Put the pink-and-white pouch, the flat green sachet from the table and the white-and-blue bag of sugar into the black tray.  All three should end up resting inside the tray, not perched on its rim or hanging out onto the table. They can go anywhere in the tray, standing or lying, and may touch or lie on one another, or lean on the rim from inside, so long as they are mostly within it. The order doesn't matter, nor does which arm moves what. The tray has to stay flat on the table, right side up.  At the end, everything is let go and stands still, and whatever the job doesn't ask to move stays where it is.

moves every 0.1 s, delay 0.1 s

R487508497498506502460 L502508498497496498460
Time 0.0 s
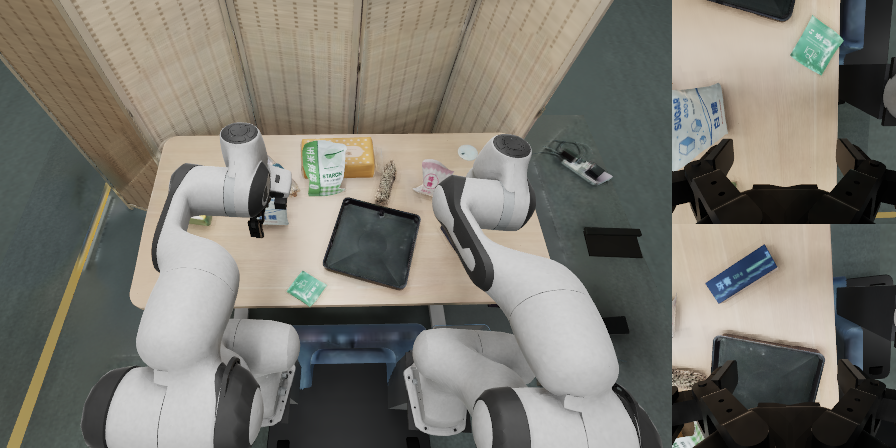C562 R584724368497600501492501400085e577639249 L455725370498600496497496400085e453638255

R475515493496512505460 L503516496494491497460
R472517492496513505460 L504517495494491497460
R466523489494515506460 L504522494492489496469
R462526488494517506460 L505524493491487495479
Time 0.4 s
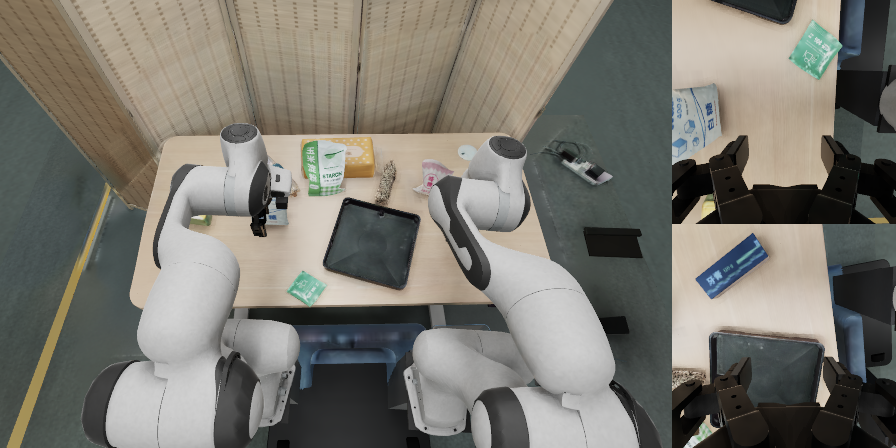C562 R579726367494600499483498401057e576639249 L456728370500600493502493400056e453637257

R465524489494516506463 L504522493492488495489
R463526489494517506472 L503524492491487495500
R462527489495519507482 L504525492491487495500
R466525491496517506491 L503522493492488496500
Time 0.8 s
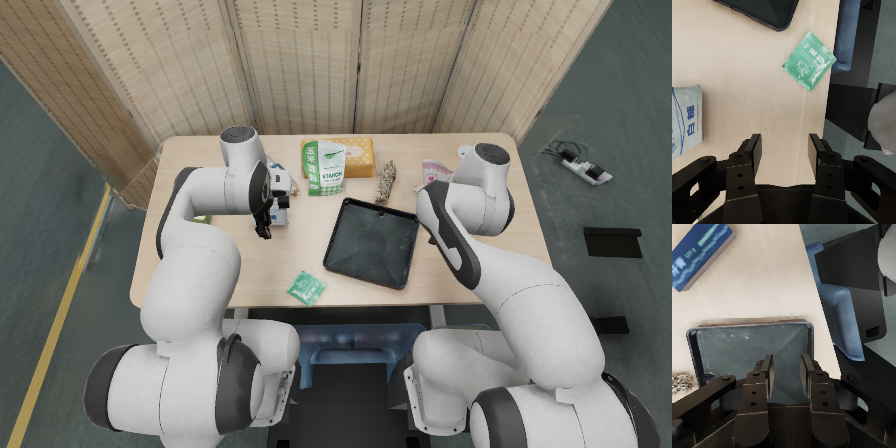C562 R569732363487599494468491406020e576638250 L458734368505599486512486402040e453635262

R465527490495518506500 L504523492491487496500
R462528490495519506500 L504524493491486495500
R466525491495517506500 L504522493492488495500
R464527490495517506500 L503523493492487495500
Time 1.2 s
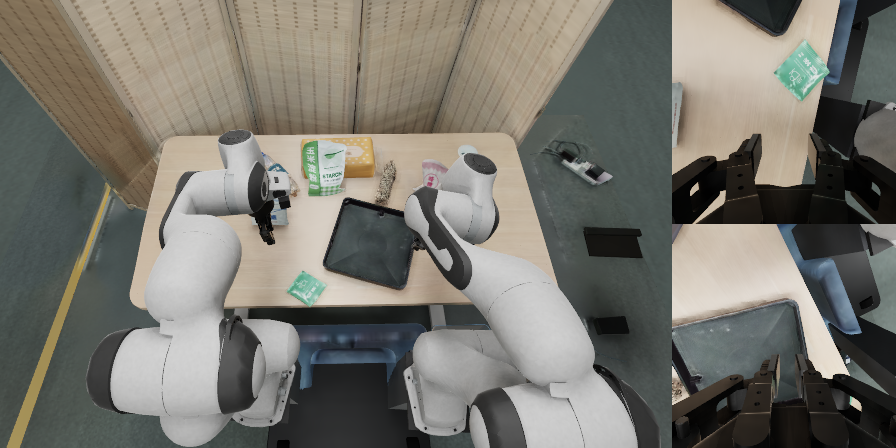C562 R558738360480598492453483413015e576638251 L459739367511597479522477405040e453634268

R463528489494519506500 L504525493492486495500
R467526490495517505500 L504522494493488496500
R465527489495518505500 L504524494492487496500
R463528489495519506500 L504525494491486496500
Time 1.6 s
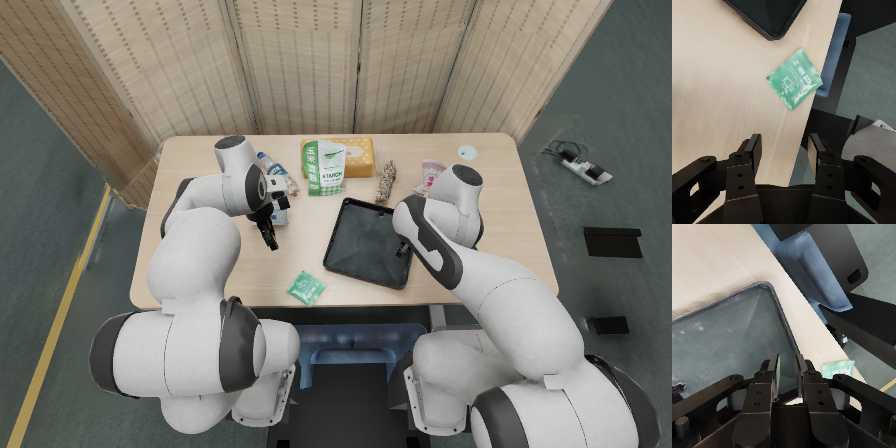C562 R548744357472596491441476423015e576637253 L461745365518595474531469410040e453632274

R468525490495517506500 L504522495492488496500
R466527489494518506500 L504524495492487496500
R465528489494519506500 L504525494492486495500
R469525490495517505500 L504522495493487496500
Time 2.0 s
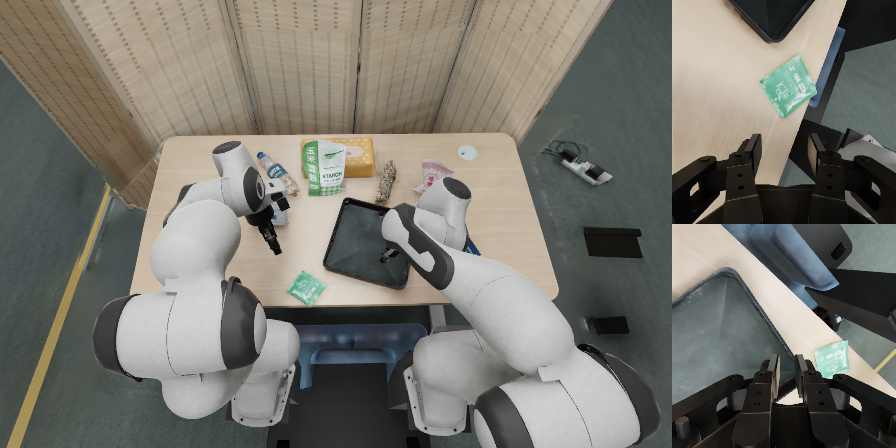C562 R538750354464593491431467435015e577636255 L462751363525592469539461416040e453631280

R467527489494518505500 L504524494492487496500
R465528488494519505500e496494518 L504525493491486496500
R469525490494517504500e495495518 L504522494492488496500
R468527489494517504500 L504523494492487496500
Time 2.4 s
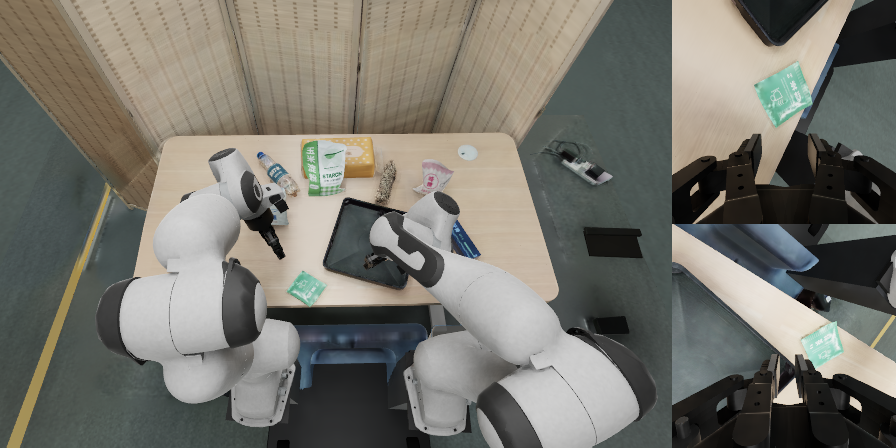C562 R527756352457590493424459450015e577635259 L464756362532588466546454424040e452631286

R466528489494519505500 L504524494492486496500
R471526490494517504500 L504522494493488496500
R469528488493517504500 L504523493492487496500
R467529488493519505500 L504524493491486496500
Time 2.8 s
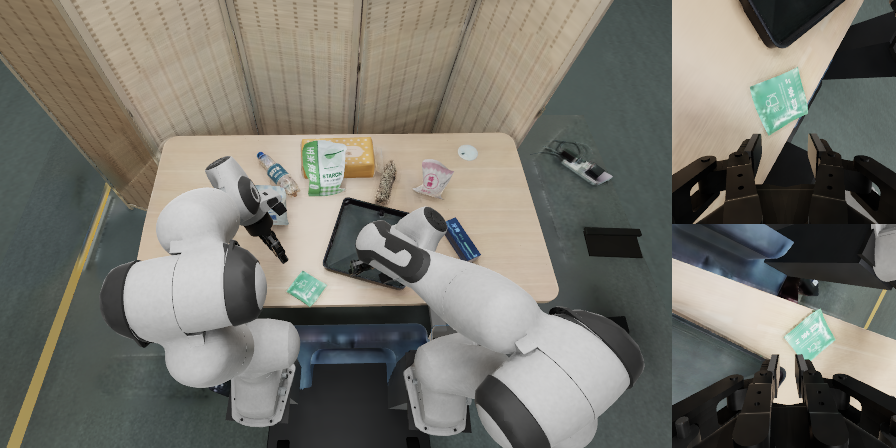C562 R517761349450587496420452465015e576633265 L465762360540584463552446433040e452631293

R471526490494517504500 L503522494492488496500
R468528490494516504500 L503524494492487496500
R465528492494517505500 L504525494491486496500
R468525494495515504500 L504522495492488496500
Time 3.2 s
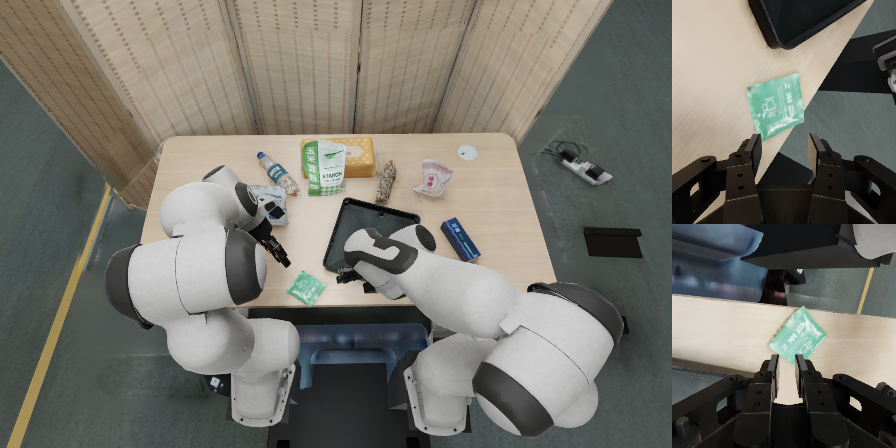C562 R508767345444583501418445483015e573632273 L467768359548579462556440443040e451632300

R466528494494515504500 L504523494491488496500
R466529494494515504500 L504523495492487496500
R468528495494514504500 L504521496492488496500
R474531497495510502500 L503522496494491497500
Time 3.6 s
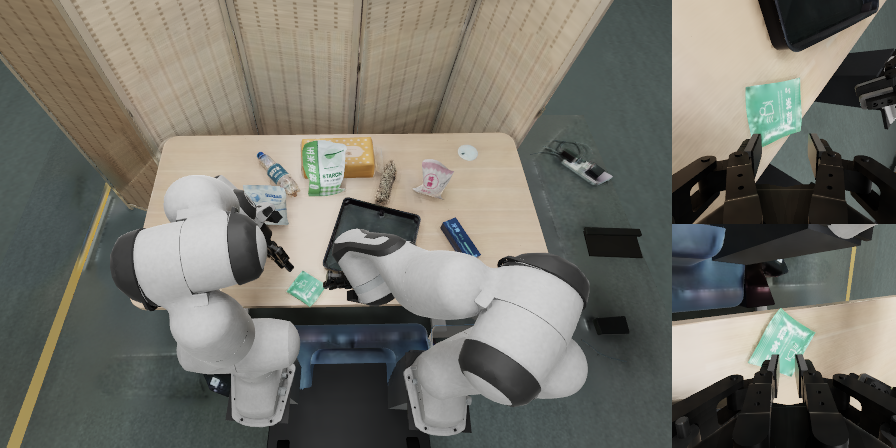C562 R498773342439579506421439499015e568632284 L468773357555574462559433455040e450633308

R480530499497507500500 L503521497497494498500
R485529501498505499500 L504520498498497499500
R488526501498503498500 L504518498
R490523501 L504515498
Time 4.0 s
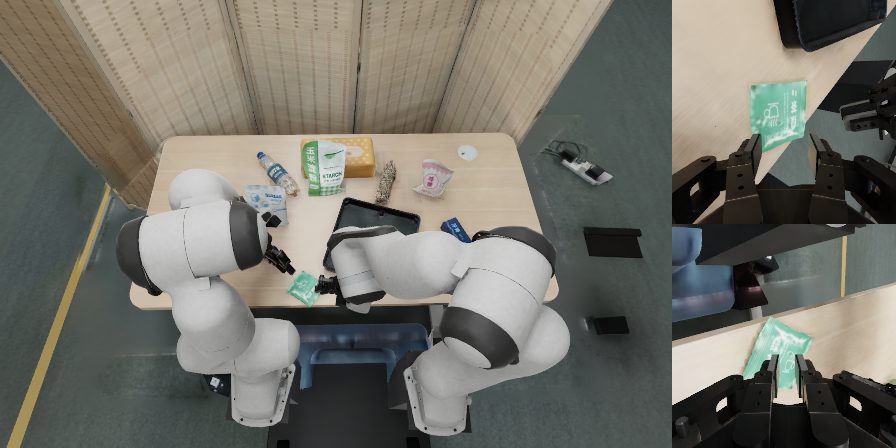C562 R492779341438578508423437508015e562633295 L469779356558572462561431461040e450635314

R492519501499502498500 L505513499
R493517501 L505512499
R494516501 L506511500
R495515501500501499500 L506511500
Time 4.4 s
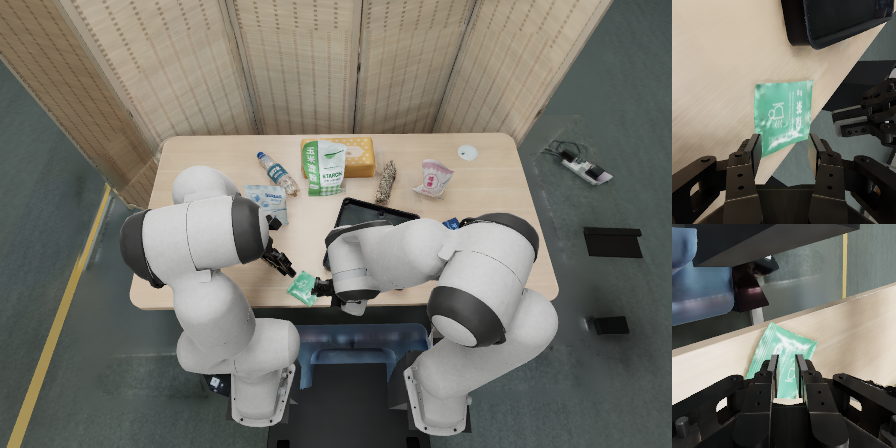C562 R489783340438578508423437509015e559635302 L470782355558572462561431462040e450636317

R496514502 L505511499
R498512502 L505508500
R499509503 L504506500
R500507502 L504505501
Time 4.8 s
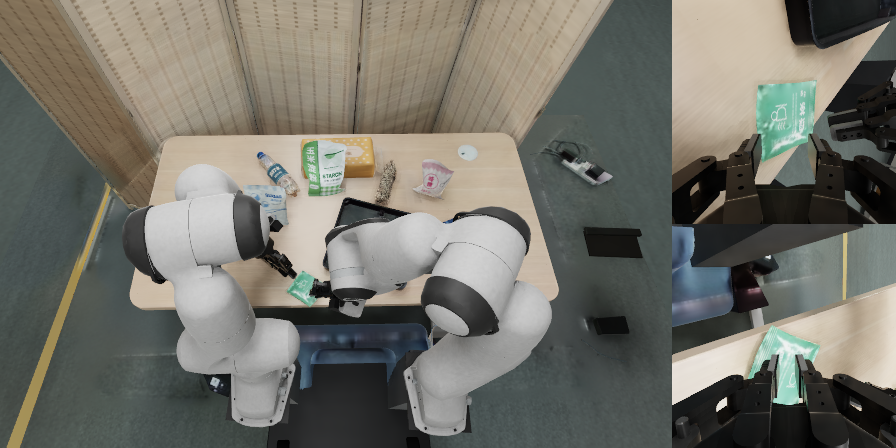C562 R488786340438578508423437510015e558636305 L470783355558572462561430462040e450636318

R500506502 L504504501
R501505502 L504504501
R501505502 L503503501
R501505501 L502502500
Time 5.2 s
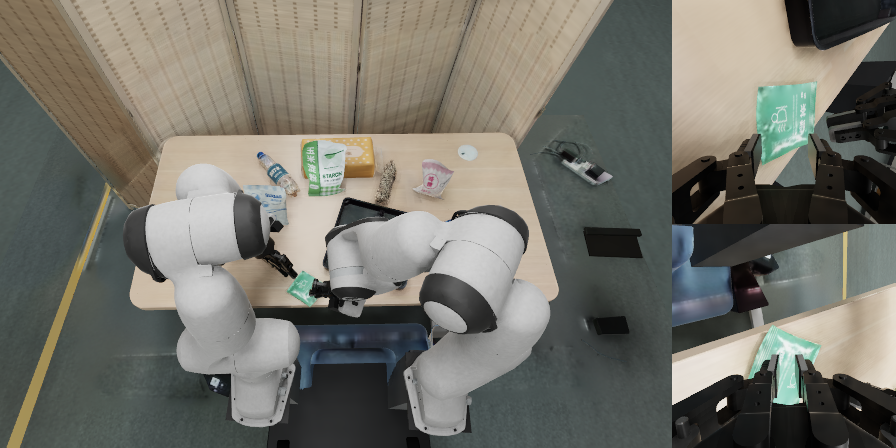C562 R488786341438578509423437510015e557637306 L471784355559572462561430462040e450637319

R500504500
R500502500
hold
hold
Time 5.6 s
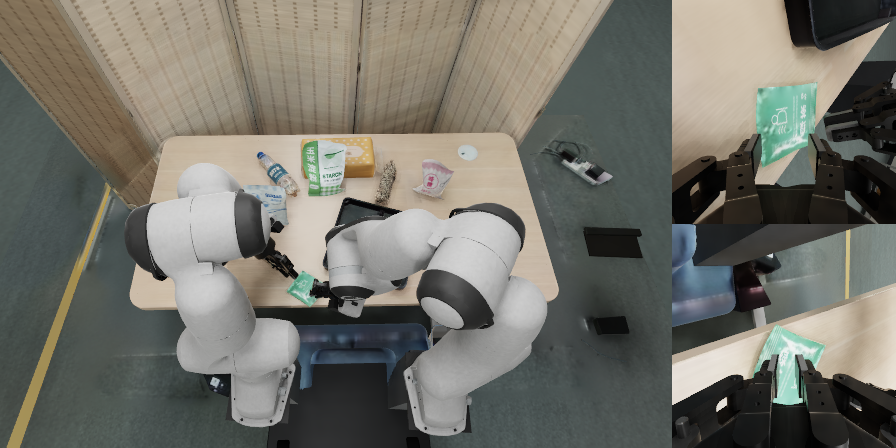C562 R488787341439579509422438510015e557637307 L471785355559572462560430461040e450637320

hold
hold
R500505500 L499504500
R499510500 L499507501
R499513500 L499509501
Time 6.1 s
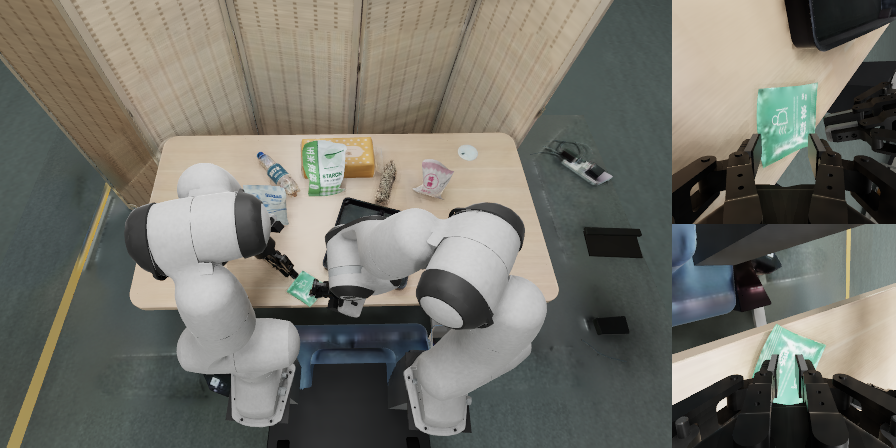C562 R488788341439579509422438510015e556638308 L471785355559572463560430461040e450637320

R498515500 L499510501
R498514500 L499510501
R497512500 L500509501
R497511500 L500508501
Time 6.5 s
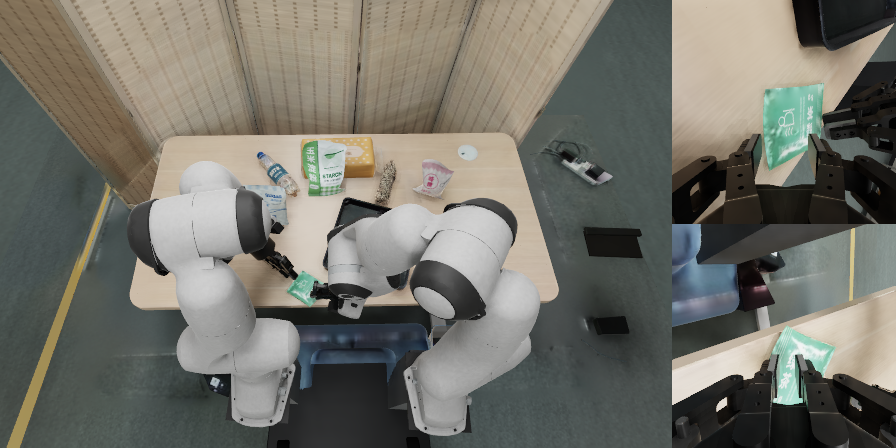C562 R489791341440579509421439510015e555639311 L471787355559572463560430461040e450638322

R496510500 L500507501
R496509500 L500507500
R496506500 L500505500
R496505500 L500503500
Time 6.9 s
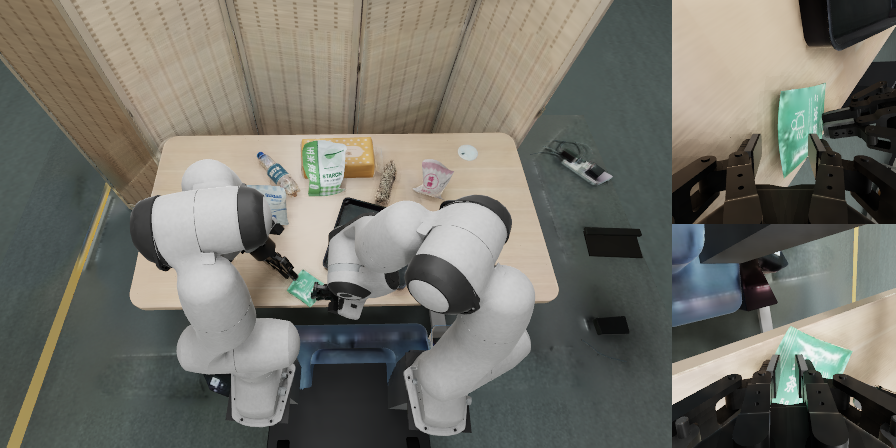C562 R489793341441580509421440510015e553641314 L471789355559572462560430461040e450639324

R495504500499499503500
R495504500499499503500
R495503500499499503500
R496503500
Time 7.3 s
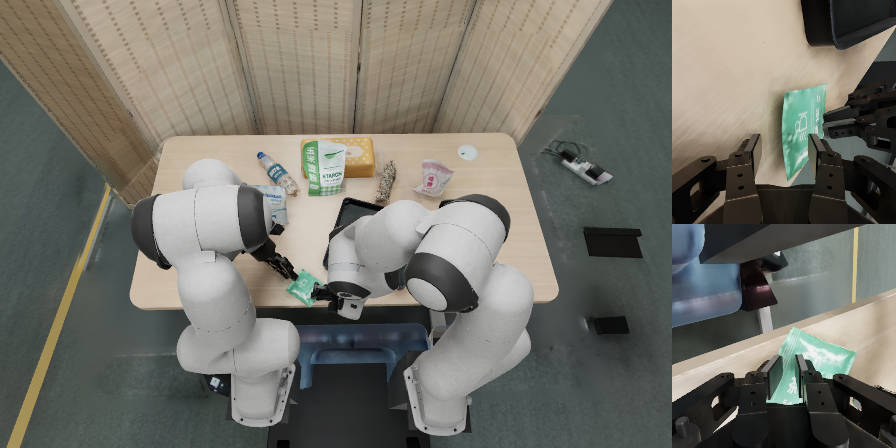C562 R489794341440579509421439510015e553641315 L471790355559572462560430461040e450639325

R497502500
hold
hold
hold
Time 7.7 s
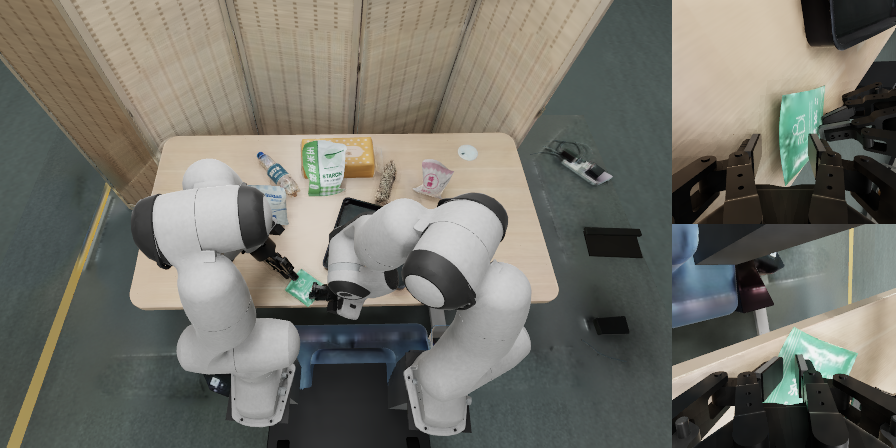C562 R487795341439578508422438510015e553642316 L471790355559572462560430461040e450639325

R502499500
R502499500
R502499500
R502499500 L502500498
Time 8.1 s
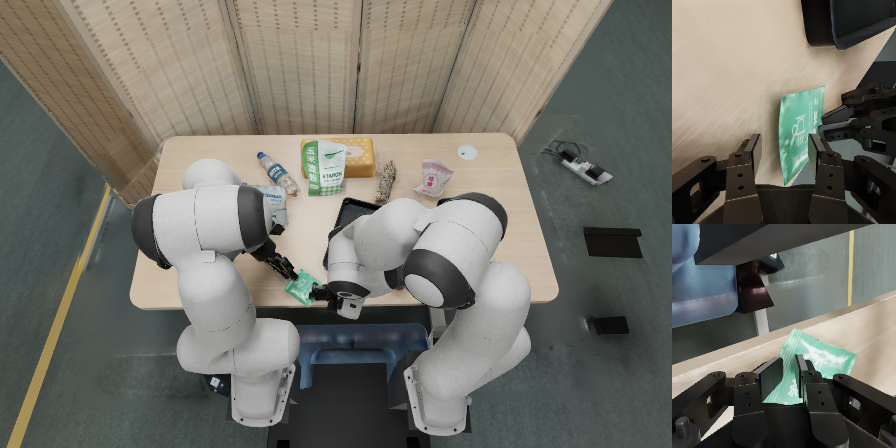C562 R487795341438578508422438509015e553642316 L471790355559572462560430461040e450639325

R502499500 L505500496
R502499500 L507500494
R502499500 L508500492
R502499499 L509500490
R502499499 L509500489
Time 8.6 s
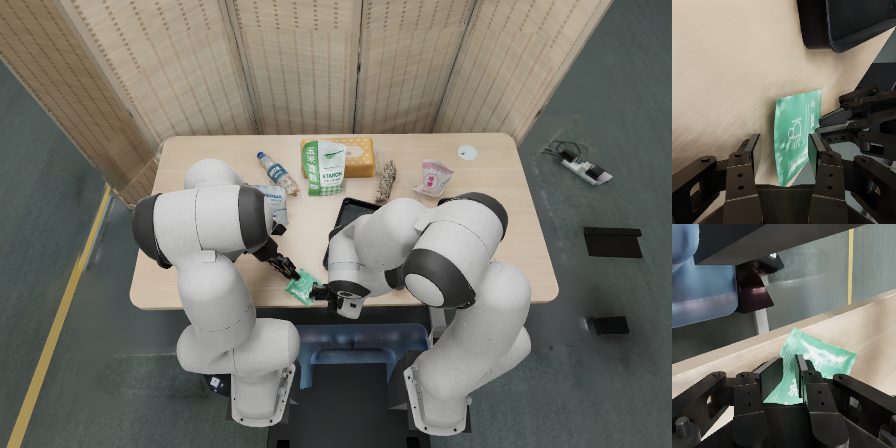C562 R487795341438578508422438509015e553642316 L473790355559571462560430462040e450639325

R501499498 L509499489
R501499498 L509498489
R501499498 L509498489
R501499498 L509497489
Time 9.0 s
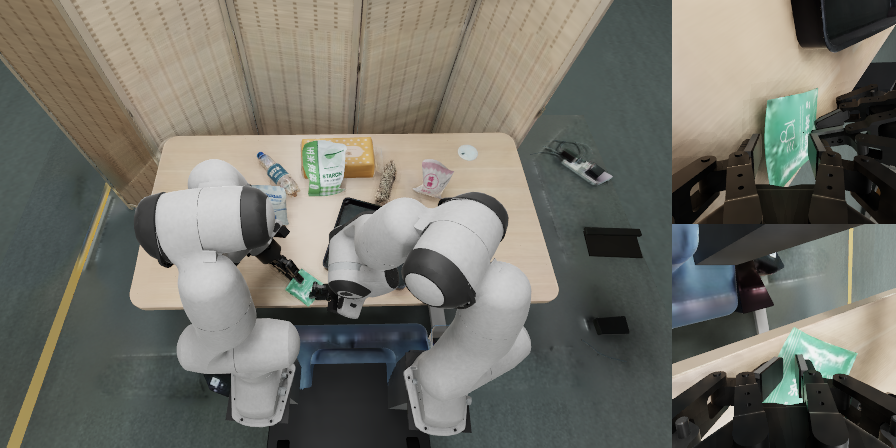C562 R487795341438578508422438510015e553642316 L475790354559571462560430462040e451639325

R501499498 L509494489
R501499498 L509492489
R501499498 L510489488
R501499498 L509487488
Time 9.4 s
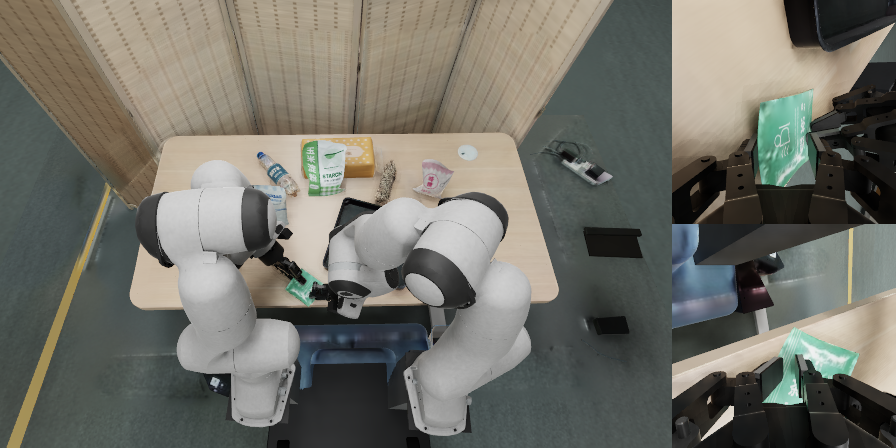C562 R488795341438578508422438510015e553642316 L477790352559571462560429462040e452639325

L508484489
L507483490
L506482491
R499496500 L506481491
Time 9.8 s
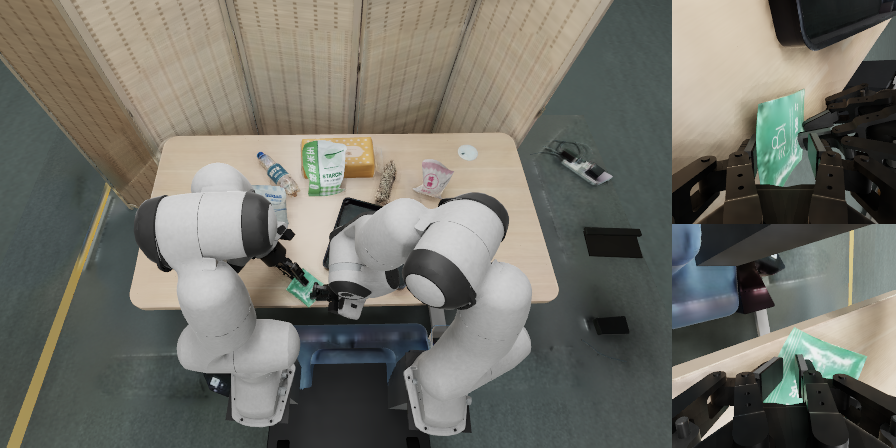C562 R488795341439579508422438510015e553641316 L479789351559571462559430460040e452638322

R499493501 L506480491
R499492501 L506479491
R499493501 L505482491
R499494502 L504485491
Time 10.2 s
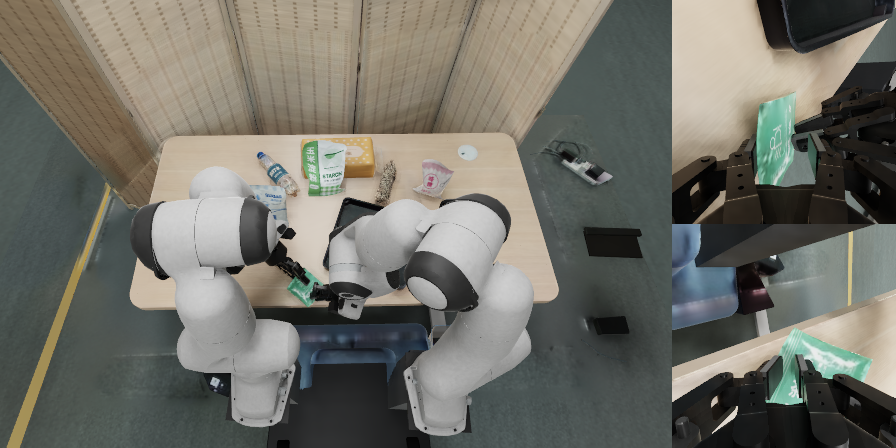C562 R488794340438578508422438510015e553641315 L480786351559572463560430460040e453636318

R499496502 L503488491
R500498502 L502490491
R500498503 L501492492
R500498503 L499495494
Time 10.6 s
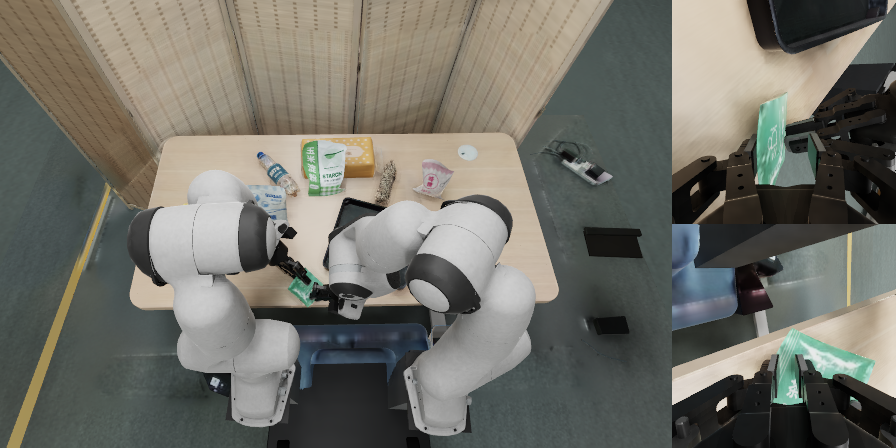C562 R488793340438578507422438510015e554640314 L481783350559572463560430461040e453635315

R500498503 L499497496
R500498503 L499499498
R499498503 L499501500
R499499502 L499501501
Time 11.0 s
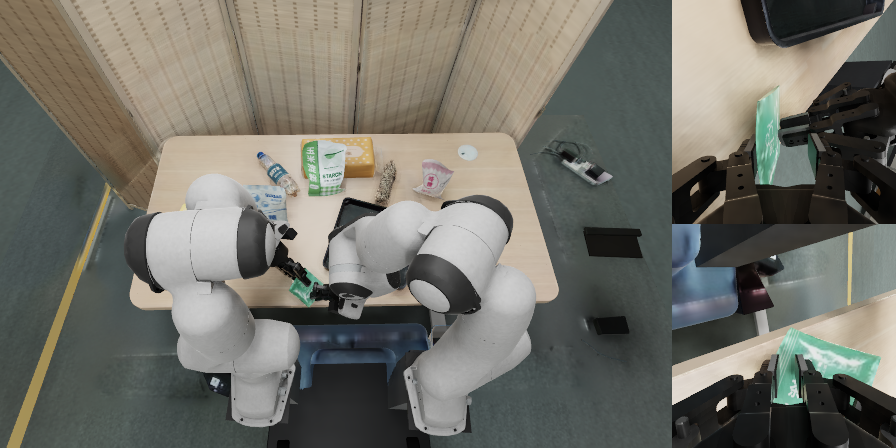C562 R488793340439579508422438510015e554640314 L481782348559572463560430461040e453634312

R498499502 L499502501
R498500501 L499502501
L499502501
L499502501
L500502501
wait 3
L500501502
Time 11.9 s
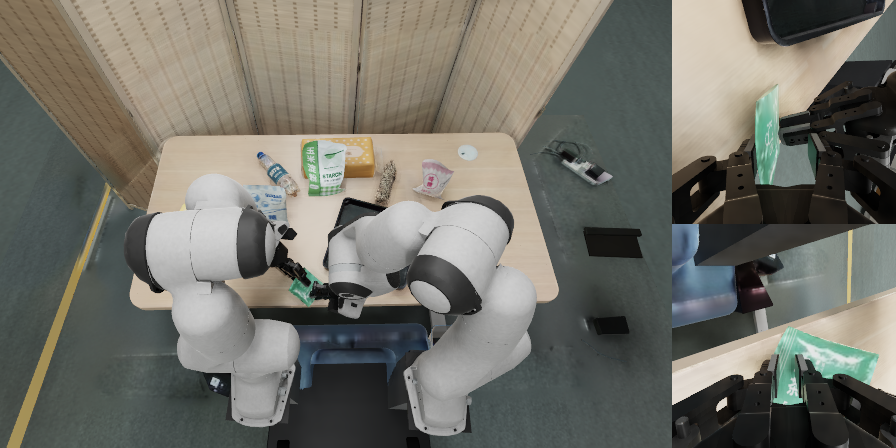C562 R488792341438578508422438509015e554640313 L481782348559572462561430462040e453634312

L500501502
L500500503
L500500502
hold
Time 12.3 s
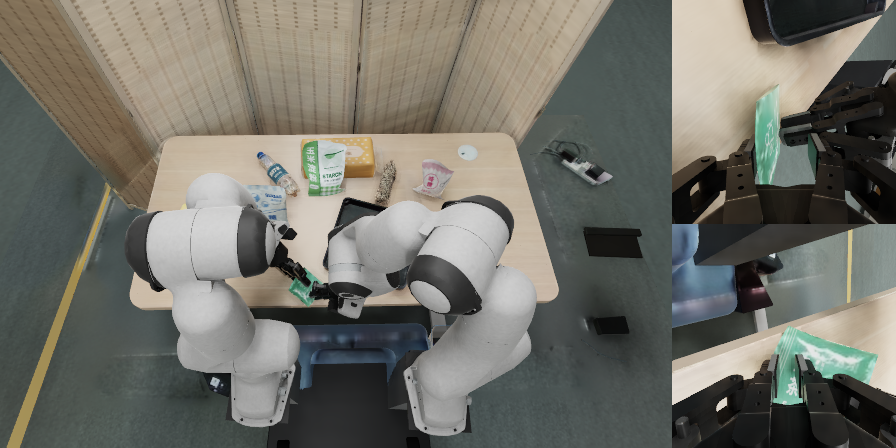C562 R488792341438578508422438509015e554640313 L481782348559572462561430462040e453634313

hold
hold
hold
L500500500501500500460
L500500500501500500460
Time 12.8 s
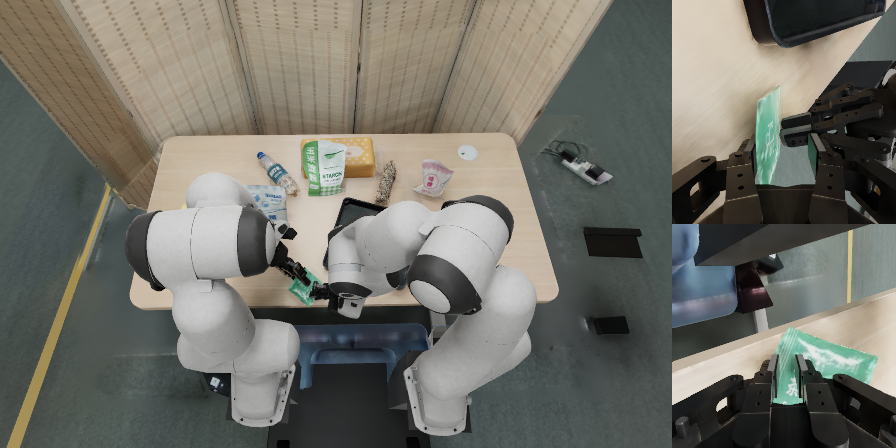C562 R488792341439578508422438509015e554640313 L481783349559572462561430462038e453634313

L500500500500500500464
L500500499500500500474
L501499498500500500484
L504498497499501499494
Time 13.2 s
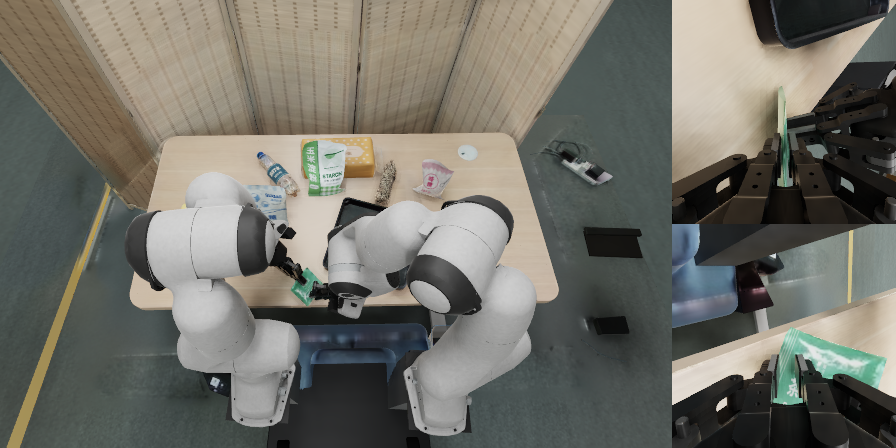C562 R488792341439579508422438509015e554640313 L480783349558573463561431461005e453634313

L505497496
L505497496
L505497496
L505497496
L505496496
L505496496
L505496496
R508485498 L505481496
R516469496 L505466496
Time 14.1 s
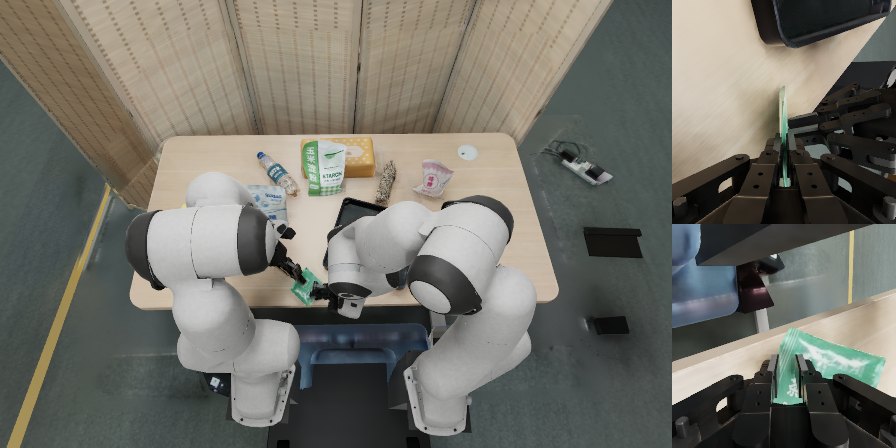C562 R488792341439579508422439509015e555640312 L480783349558573463561431461003e453634312

R520448496 L505447497
R522430497 L503432498
R520433497 L501443498
R518443496503501501500 L498460497501497501497
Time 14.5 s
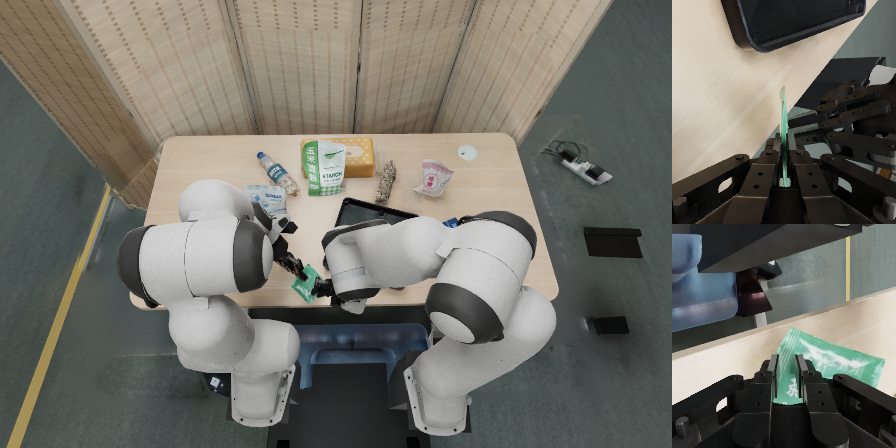C562 R490781341439579506421439510015e560635300 L482773350558571460559429460003e453632304

R516457493 L496480495501497501497
R512469491 L493495494500497502497
R510477490 L491502496500497502497
R509483489 L490503499501496503497
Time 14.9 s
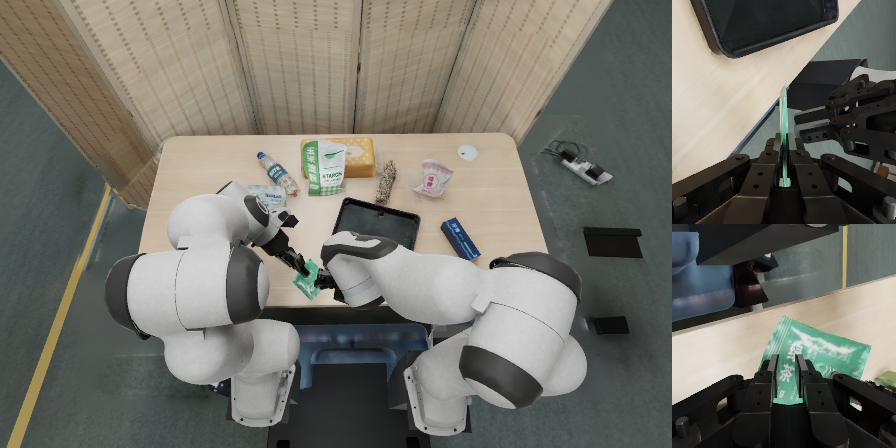C562 R493769342440579509421439510015e568632281 L483764348559570460557429460003e452631294

R508486489 L491502502501497503497
R507487489 L493501504502497502497
R507487489 L496500504502498502497
R507487489 L499500503
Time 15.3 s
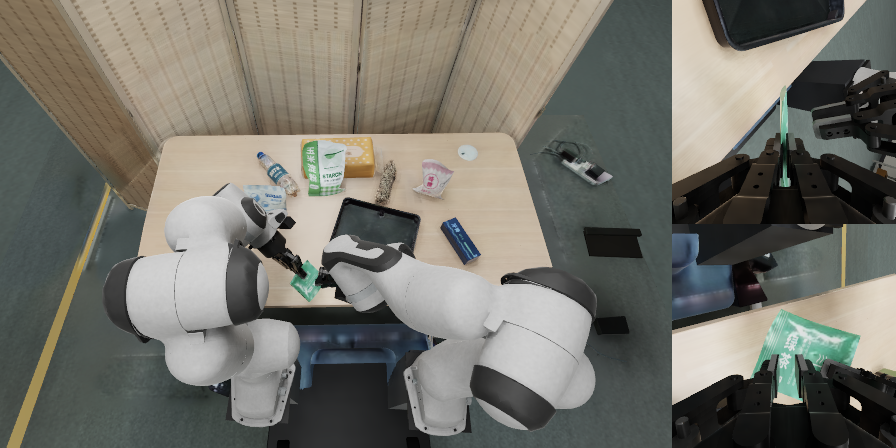C562 R493765342440579510421439510015e571632275 L481765348559571462560429462003e452631293

R507489490
R506492490
R506495490
R506497489
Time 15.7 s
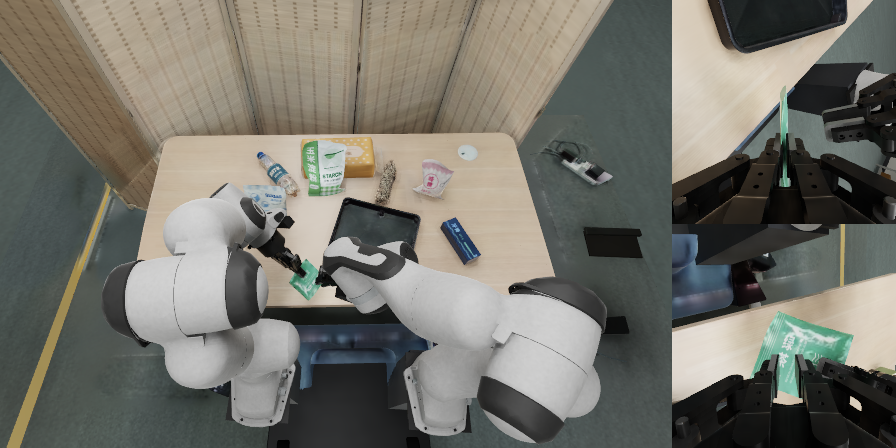C562 R494763342440579510421439510015e573632272 L481765349559572463561430462003e452631292

R505498490
R505498490
R505498492
R504498494
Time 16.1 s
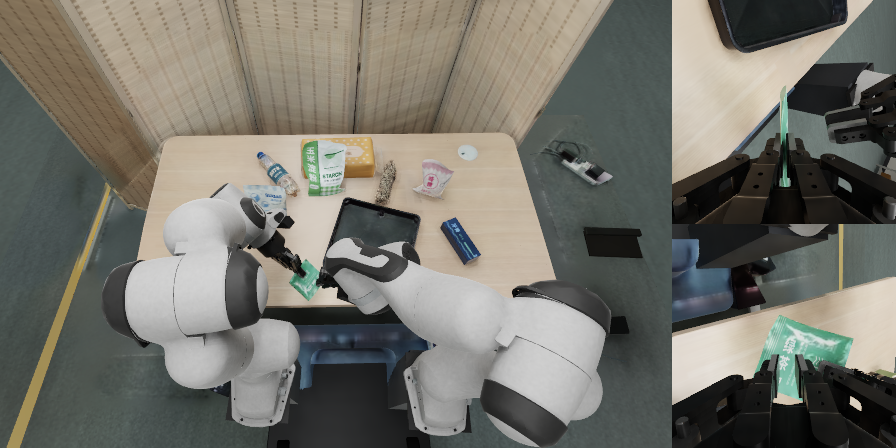C562 R494763340439579508422438510015e574632271 L481765349559572463561430462003e452631292

R502498497
hold
hold
hold
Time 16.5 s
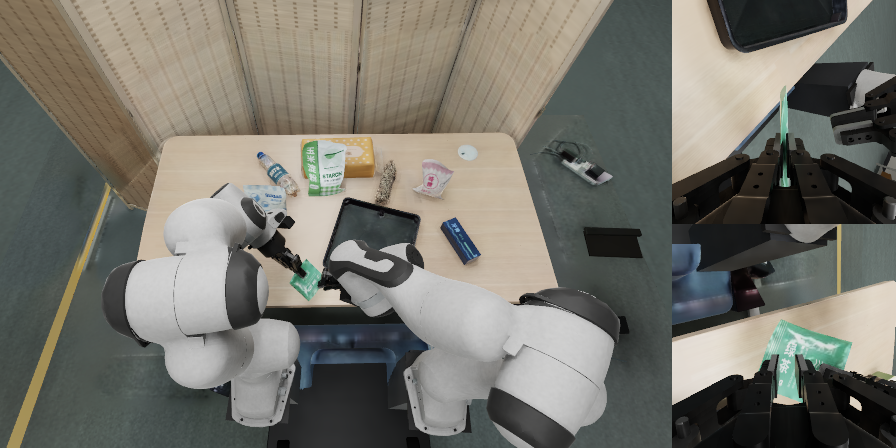C562 R495762339438578508422438509015e575633269 L481765348559572463561430461003e452631292

R499501501
R499501501
R499501501
R499501501
R499501501
R499501501
R499501501
R499501501
R499501501
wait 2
R499500502
R499500502
hold
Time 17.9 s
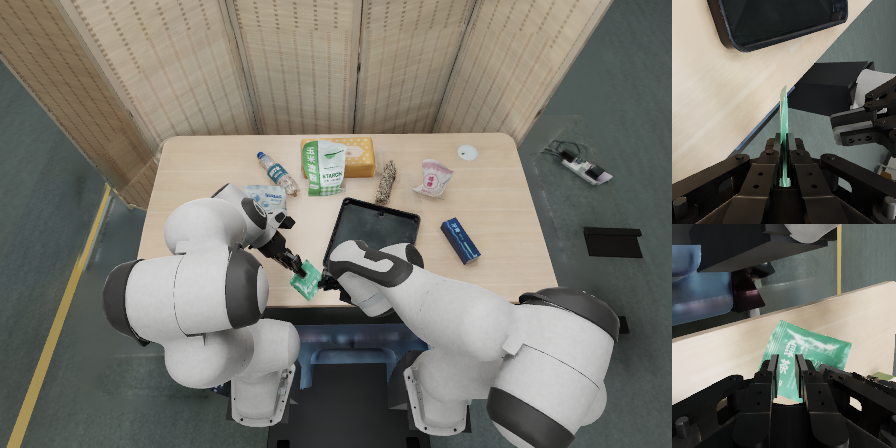C562 R495762339438578508422438510015e575632269 L481765348559572463561431461003e452631292

hold
hold
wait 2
R511498512502497498540
R522497523503493496540
